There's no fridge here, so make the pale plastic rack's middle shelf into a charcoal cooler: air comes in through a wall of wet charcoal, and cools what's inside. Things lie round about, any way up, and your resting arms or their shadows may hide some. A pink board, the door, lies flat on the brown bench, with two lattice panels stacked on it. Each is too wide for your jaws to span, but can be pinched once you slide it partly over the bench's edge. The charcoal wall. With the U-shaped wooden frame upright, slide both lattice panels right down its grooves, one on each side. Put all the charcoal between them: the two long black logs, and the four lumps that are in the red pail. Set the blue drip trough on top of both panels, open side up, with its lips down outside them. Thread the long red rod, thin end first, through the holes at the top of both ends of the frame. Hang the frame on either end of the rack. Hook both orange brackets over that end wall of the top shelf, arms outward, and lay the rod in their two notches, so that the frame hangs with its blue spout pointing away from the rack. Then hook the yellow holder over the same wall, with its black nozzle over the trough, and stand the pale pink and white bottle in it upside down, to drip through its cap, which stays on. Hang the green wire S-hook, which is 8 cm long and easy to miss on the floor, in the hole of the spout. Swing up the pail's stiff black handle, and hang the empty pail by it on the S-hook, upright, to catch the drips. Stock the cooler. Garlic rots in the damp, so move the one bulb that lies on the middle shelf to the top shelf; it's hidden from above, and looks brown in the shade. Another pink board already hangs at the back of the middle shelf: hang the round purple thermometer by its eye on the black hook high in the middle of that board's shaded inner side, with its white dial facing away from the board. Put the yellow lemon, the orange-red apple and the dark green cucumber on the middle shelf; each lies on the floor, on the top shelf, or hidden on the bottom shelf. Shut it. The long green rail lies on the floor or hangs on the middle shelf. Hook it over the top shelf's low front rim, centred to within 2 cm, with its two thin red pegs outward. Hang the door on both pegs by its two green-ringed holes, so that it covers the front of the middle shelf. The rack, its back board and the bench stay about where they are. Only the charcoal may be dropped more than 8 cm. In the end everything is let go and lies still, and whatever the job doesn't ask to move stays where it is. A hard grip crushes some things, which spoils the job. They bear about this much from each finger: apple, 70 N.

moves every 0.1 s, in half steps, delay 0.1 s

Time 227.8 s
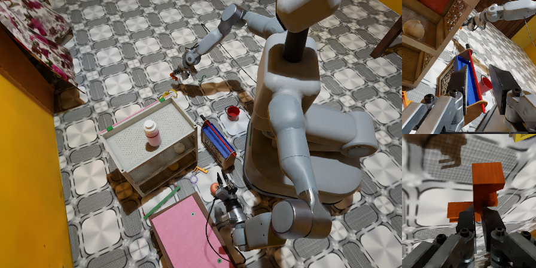C560 R444808546440578518441472424008e553684536 L523756341474516595571437531023e567657271

R429336388460458522493e525414531
R451320381457460523493e533416528
R475310377456462525493e541420525
R497304377454462524493e545426523
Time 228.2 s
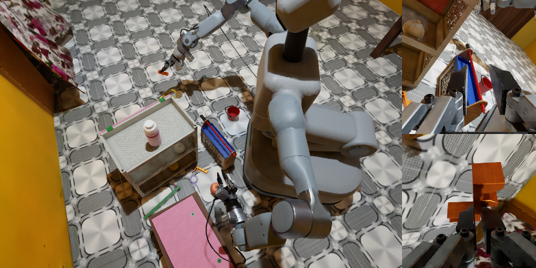C560 R434773521429566474472440425008e558668541 L523756341474516595571437531023e567657271

R519304384453464521493e549436518
R532308397454468519493e550446517
R541320411458472517493e549454514
R544340426463476515493e545464509
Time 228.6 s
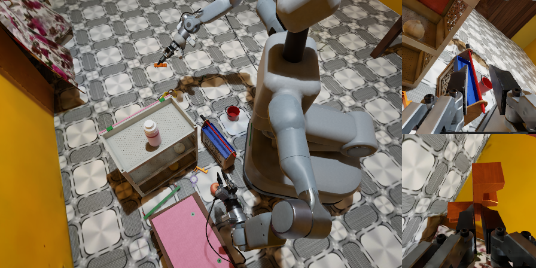C560 R441735498433541438498416446008e567657545 L523756341474516595571437531023e567657271

R541366442469482513493e538474508
R533400461478486509493e529482506
R521440477487492504493e519490503
R506474492495498502493e508496502
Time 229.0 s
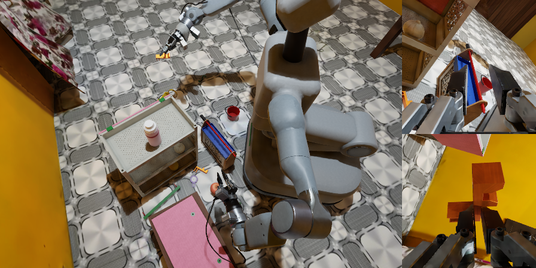C560 R447714489438526426509408461008e573653546 L523756341474516595571437531023e567657271

R504494497
hold
hold
hold
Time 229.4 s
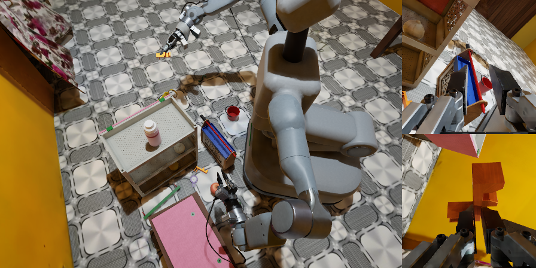C560 R448713489438525426509408462008e571652545 L523756341474516595571437531023e567657271

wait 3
R502504487500496500493e490500497
R510516449494484499493e463498490
R521534401488470494493e428500479
R539556367483462489493e401506465
R556560351478456486493e387514453
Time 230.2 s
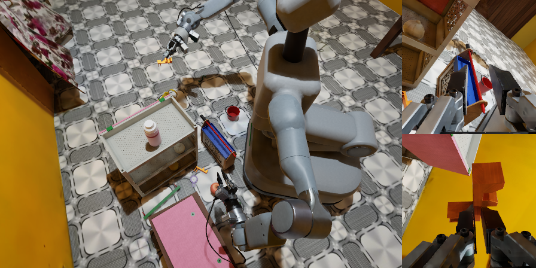C560 R454718467458517411513404475008e558653540 L523756341474516595571437531023e567657271

R571562348475454483493e383524443
R574554360474456480493e391532437
R572544382476462481493e407536437
R559532411481470484493e429532446
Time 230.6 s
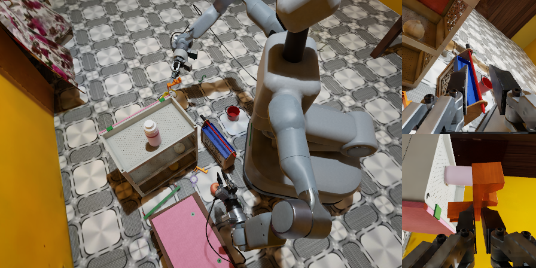C560 R467725442485504401506400495008e541657531 L523756341474516595571437531023e567657271

R538522448489482490493e457522465
R512512481496494495493e483510485
R501506498
hold
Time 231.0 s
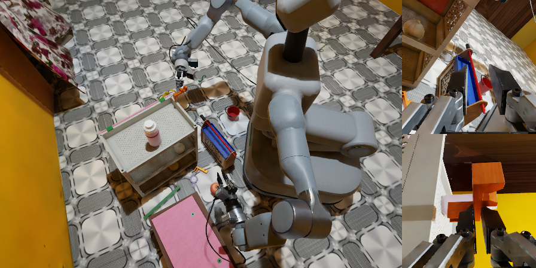C560 R472728435492499400502400501008e534660526 L523756341474516595571437531023e567657271

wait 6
R500504500
R500508500
R501510498
R501510498
R500506500
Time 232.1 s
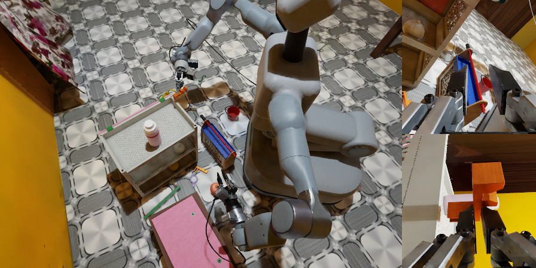C560 R472729435492499400501400501008e533661525 L523756341474516595571437531023e567657271

R500508500
R500508500
R500510500
R500510500
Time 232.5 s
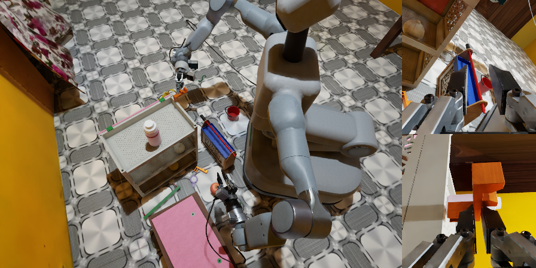C560 R472731435492499400501400501008e533663525 L523756341474516595571437531023e567657271

R500506500
R500506500
R498506499
R501510498
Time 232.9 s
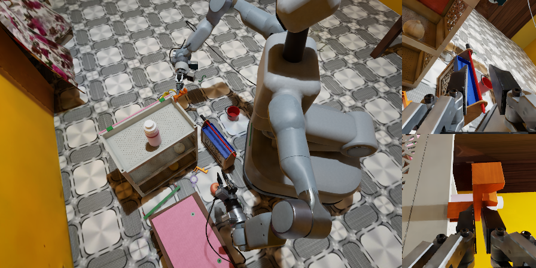C560 R472732435492499400501400501008e533664524 L523756341474516595571437531023e567657271

R501510498
R501508498
R502510501
R502512501
